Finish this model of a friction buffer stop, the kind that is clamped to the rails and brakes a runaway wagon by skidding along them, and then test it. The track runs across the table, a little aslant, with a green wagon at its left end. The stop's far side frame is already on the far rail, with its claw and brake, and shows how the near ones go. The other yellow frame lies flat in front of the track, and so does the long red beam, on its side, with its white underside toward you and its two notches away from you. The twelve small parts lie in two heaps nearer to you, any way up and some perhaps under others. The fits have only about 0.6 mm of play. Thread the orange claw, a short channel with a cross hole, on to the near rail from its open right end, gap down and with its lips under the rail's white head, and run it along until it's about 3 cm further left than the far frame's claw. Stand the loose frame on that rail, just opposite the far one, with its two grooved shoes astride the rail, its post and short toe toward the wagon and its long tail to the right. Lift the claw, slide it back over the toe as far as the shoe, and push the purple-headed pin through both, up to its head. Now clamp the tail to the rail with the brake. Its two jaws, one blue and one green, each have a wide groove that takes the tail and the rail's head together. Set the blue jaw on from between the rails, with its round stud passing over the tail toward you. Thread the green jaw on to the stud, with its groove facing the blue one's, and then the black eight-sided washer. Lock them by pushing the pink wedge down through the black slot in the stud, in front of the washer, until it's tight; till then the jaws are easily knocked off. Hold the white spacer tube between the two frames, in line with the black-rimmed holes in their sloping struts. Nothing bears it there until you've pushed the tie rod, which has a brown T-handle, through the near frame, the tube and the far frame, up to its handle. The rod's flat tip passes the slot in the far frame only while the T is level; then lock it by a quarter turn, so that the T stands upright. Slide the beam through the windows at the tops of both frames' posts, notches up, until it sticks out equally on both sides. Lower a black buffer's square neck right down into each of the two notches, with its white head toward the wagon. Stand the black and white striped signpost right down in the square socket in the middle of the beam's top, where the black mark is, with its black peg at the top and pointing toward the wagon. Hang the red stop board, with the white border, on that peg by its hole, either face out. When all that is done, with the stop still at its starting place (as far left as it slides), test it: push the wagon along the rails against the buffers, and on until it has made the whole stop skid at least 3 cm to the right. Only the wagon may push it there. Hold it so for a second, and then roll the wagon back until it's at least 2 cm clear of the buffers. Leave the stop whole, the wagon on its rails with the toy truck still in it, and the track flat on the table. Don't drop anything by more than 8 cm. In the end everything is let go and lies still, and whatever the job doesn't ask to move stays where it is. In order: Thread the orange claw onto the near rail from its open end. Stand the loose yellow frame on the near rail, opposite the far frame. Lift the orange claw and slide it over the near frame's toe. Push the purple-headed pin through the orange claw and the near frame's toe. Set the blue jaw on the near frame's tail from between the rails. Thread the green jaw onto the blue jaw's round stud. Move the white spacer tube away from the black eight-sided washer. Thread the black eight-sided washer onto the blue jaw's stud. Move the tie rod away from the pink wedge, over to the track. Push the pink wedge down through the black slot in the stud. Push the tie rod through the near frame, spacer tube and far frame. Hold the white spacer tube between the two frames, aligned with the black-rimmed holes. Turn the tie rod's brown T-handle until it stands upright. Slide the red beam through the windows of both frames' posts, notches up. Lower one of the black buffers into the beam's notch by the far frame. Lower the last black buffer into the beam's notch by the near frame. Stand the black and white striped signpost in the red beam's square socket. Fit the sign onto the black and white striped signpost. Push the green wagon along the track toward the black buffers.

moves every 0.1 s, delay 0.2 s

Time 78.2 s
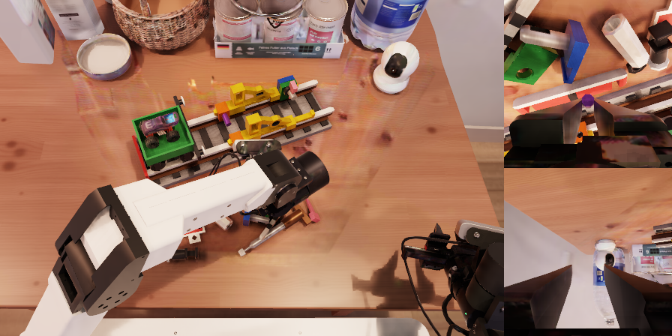C564 R584661304516558580402501520031 L499685333470582549405476482011

L502498516520493511490
L499498511514496508490
L497498510514498507490
L498497511514498506490
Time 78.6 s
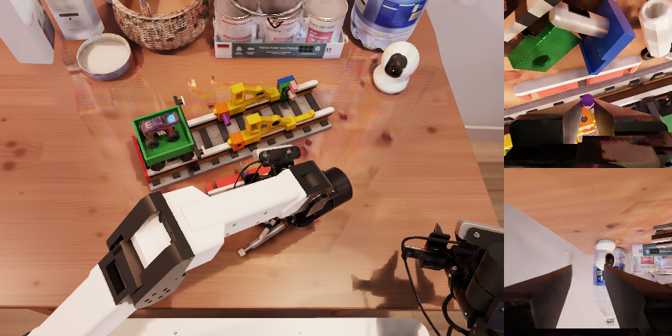C564 R584661304516558580402501520031 L502686338457566561410472468012

L500499512514499505490
L499499508511499504490
L498498508507500504490
L496500508505500504490
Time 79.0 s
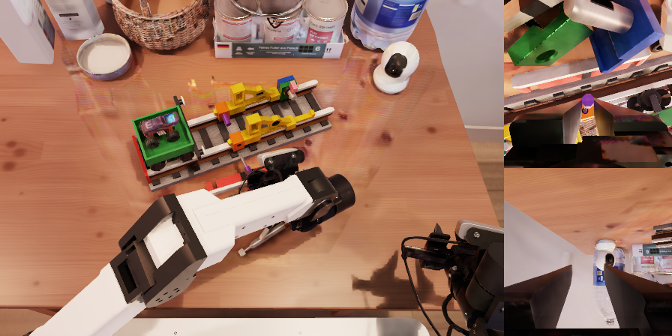C564 R584661304516558580402501520031 L503686341454556569411473462012

L496500509504500503490
L495500509503500504490
L495500506503500504490
L497500504503500504490
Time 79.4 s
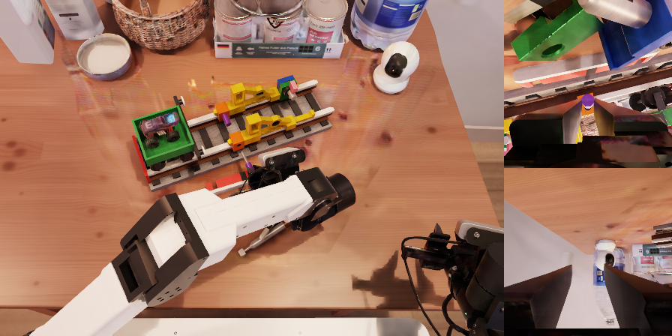C564 R584661304516558580402501520031 L503685343454554571411475461012

L497500502502500504490
L497500502502500504490
L497499501502500504490
L497499501502500504490
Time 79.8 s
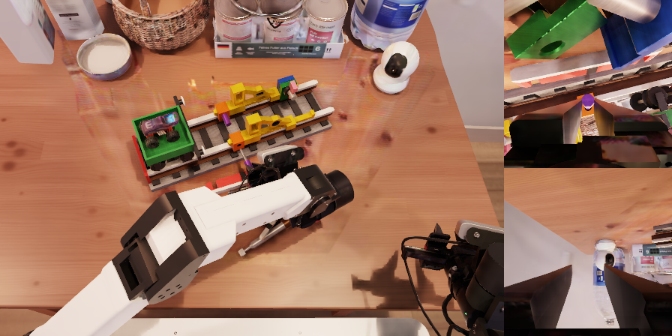C564 R584661304516558580402501520031 L503686344454553571411475461012

L497499501502500503490
hold
hold
hold
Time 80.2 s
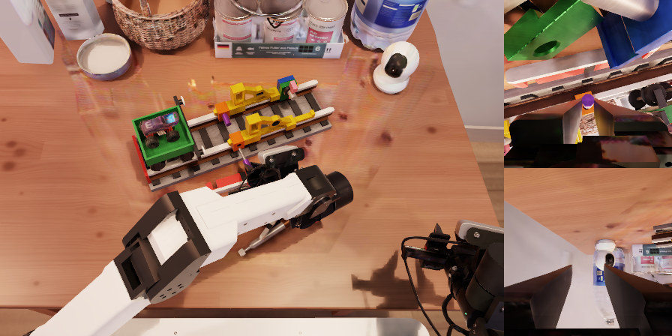C564 R584661304516558580402501520031 L502685344452551572412473460012

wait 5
L500500502498502499490
L500500505496503498490
L501498507496503497490
L500496508498502498490
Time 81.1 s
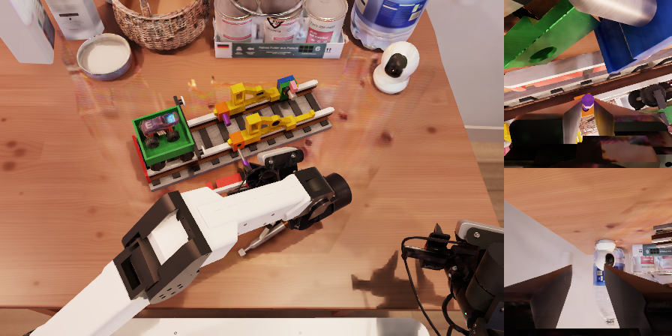C564 R584661304516558580402501520031 L502686344452551572412472462012

L499498506
L499499505
L498499507
L499499506
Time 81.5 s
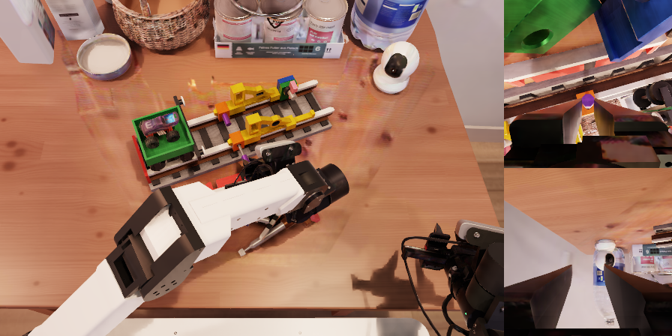C564 R584661304516558580402501520031 L501685347454552572411472464012

L500499503
hold
hold
hold
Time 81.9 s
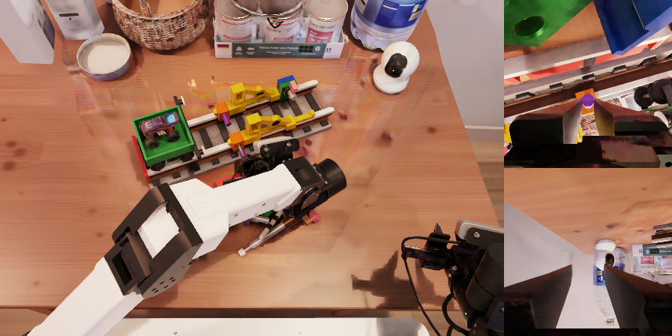C564 R584661304516558580402501520031 L500685349454552572411472464012

hold
hold
hold
hold
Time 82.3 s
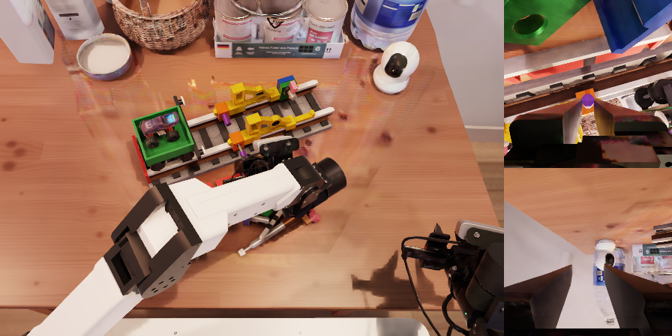C564 R584661304516558580402501520031 L500685349454553572411472464012

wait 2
L499500504
L497500507
L497500507
L497500507
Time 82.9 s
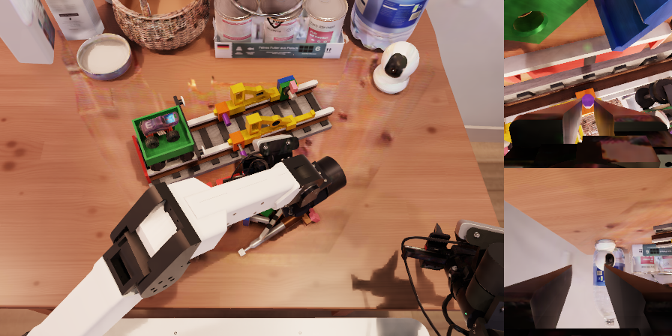C564 R584661304516558580402501520031 L500685349455554571411473464012

L497500507
L498500505
L498500505
L497500505
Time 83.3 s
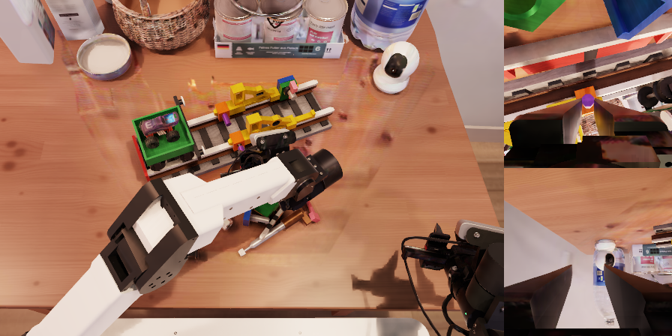C564 R584661304516558580402501520031 L499685352455554571411473464012

L498500504
L499500502
hold
hold
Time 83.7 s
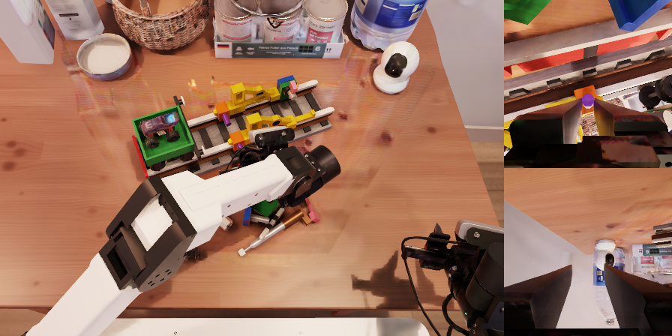C564 R584661304516558580402501520031 L499685353455554571411473465012

L499500501500499500514
L499500501500499500509
L499500501501499500506
L500502499
L500502499
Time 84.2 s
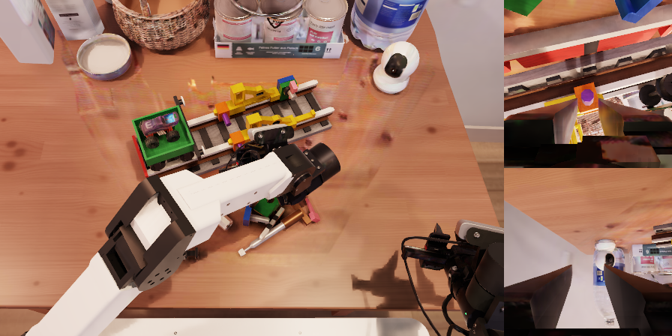C564 R584661304516558580402501520031 L499685354455554571411473464021

hold
hold
hold
L504496493499501500500
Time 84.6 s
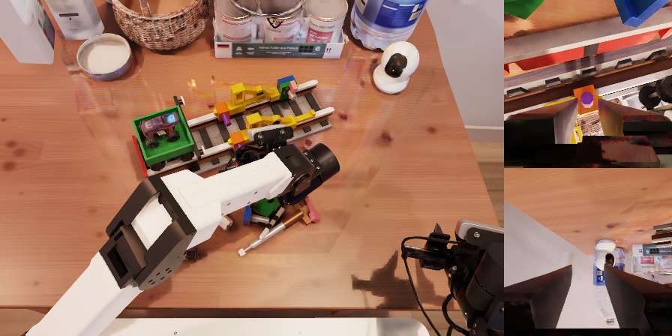C564 R584661304516558580402501520031 L498685354455554571411473464020

L509492487
L512487483
L511485484
L507484482493501499500
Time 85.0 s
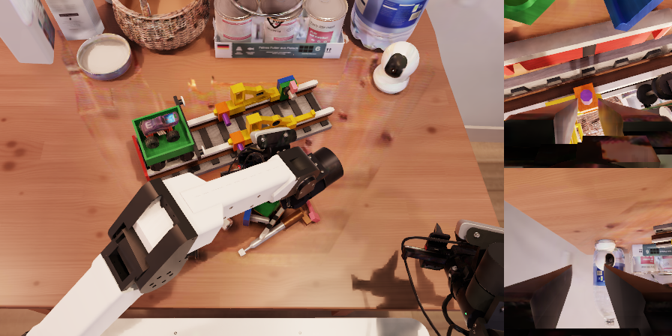C564 R584661304516558580402501520031 L500683351455554571411472464020

L507483480487502498500
L504487478481503497500
L501490479479504496500
L500495480478506495505
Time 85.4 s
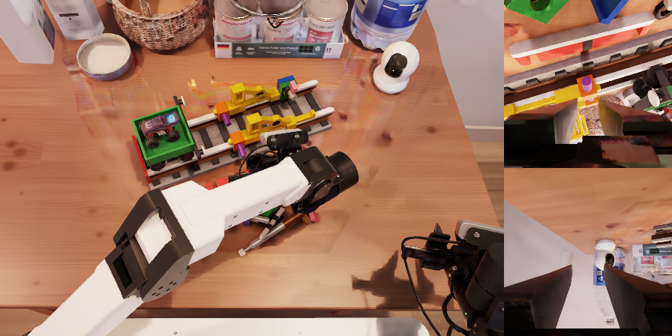C564 R584661304516558580402501520031 L504678345457561567410471469020

L500496480478507494505
L500498481479507494500
L500499481479507493500
L501501481480508492500
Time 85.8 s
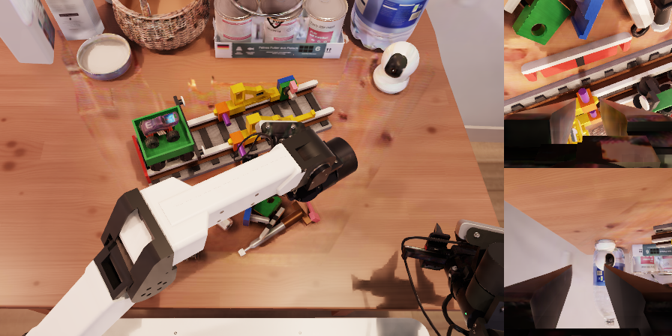C564 R584661304516558580402501520031 L504675338465579551406470482025

L500501481480509491500
L502502482481509490500
L503503483481509489500
L503505484482510488500
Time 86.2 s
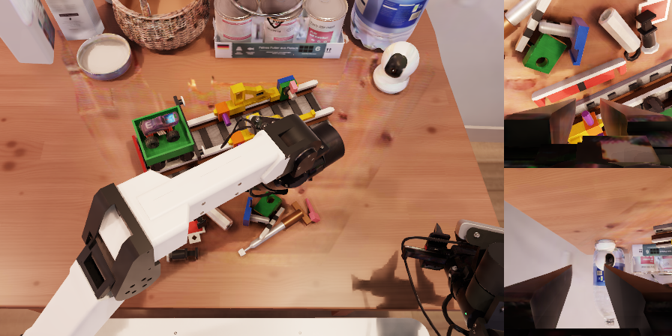C564 R584661304516558580402501520031 L503676331475592531403475497025

L503506484483510487500
L504508488486509487500
L505509491489508489500
L505508494492507491500
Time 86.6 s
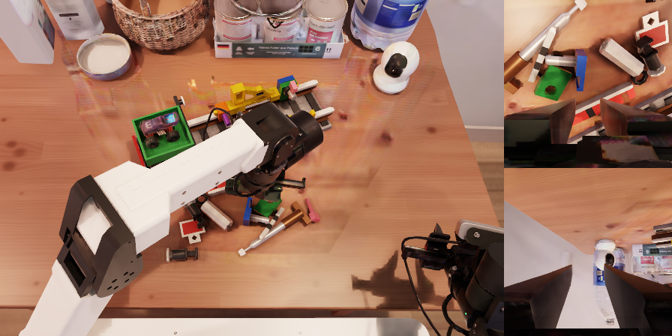C564 R584661304516558580402501520031 L502679325489599511401488510025

L505505495494505492500
L504504497497504494500
L504504498499502496500
L504504499499502497500
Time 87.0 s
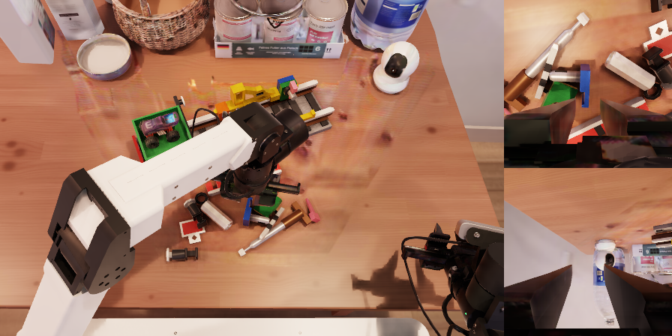C564 R584661304516558580402501520031 L502683323497600501401497517025

L504504499499502497500
L504503499499501497500
L503501499
L503499500
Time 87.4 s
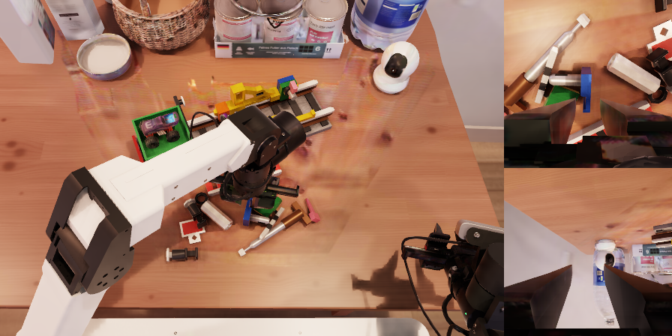C564 R584661304516558580402501520031 L502685323499600500402499518025

L503498499
L503498499
L503498499
L502498500
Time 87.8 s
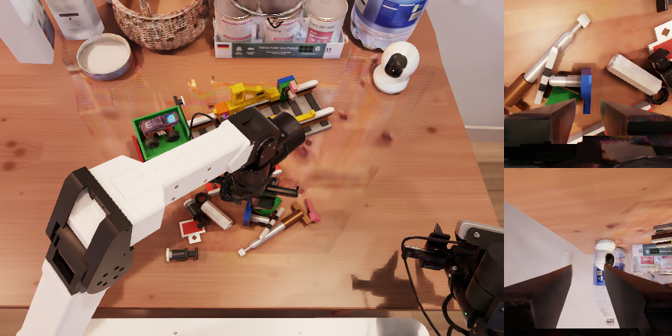C564 R584661304516558580402501520031 L502685323499600500402499518025

hold
hold
hold
hold
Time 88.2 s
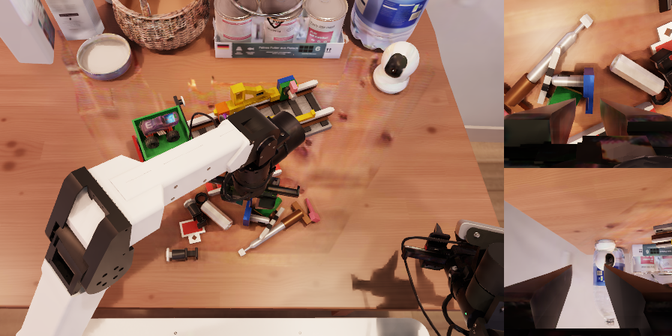C564 R584661304516558580402501520031 L503685323501600499402501518025

hold
L499506500
L499512500
L500513500
L501512501
L501511501
